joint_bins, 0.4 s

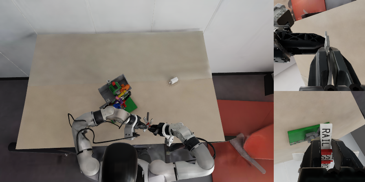R joints -61 -98 66 -26 -89 -32 -35, 218 -114 119, 17 73 -66, -76 53 38, 14. L joints -89 40 -73 -2 3 -35 -48, 214 -82 149, -16 -65 -75, 17 73 -67, 6. Camera 26 -43 1092, 38 1 -92, 4 -100 1

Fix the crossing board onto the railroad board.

128 128 128 129 128 129 127 0 128 127 128 129 129 128 128 59
